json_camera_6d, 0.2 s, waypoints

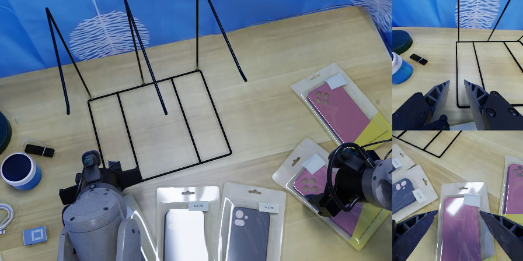R 239 97 852, -34 7 94, 69 -67 30, 82. L -181 74 863, -20 -30 93, 95 -28 12, 29. Camera 859, 0 -40 -92
{"right": {"position": [0.239, 0.097, 0.852], "rotation": [-0.646, -0.743, -0.175, 0.685, -0.665, 0.296], "gripper": 0.082}, "left": {"position": [-0.181, 0.074, 0.863], "rotation": [-0.227, -0.913, -0.339, 0.953, -0.280, 0.115], "gripper": 0.029}}

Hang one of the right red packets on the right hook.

{"right": {"position": [0.240, 0.097, 0.853], "rotation": [-0.644, -0.743, -0.180, 0.688, -0.666, 0.288], "gripper": 0.082}, "left": {"position": [-0.181, 0.074, 0.864], "rotation": [-0.232, -0.912, -0.338, 0.952, -0.284, 0.114], "gripper": 0.029}}
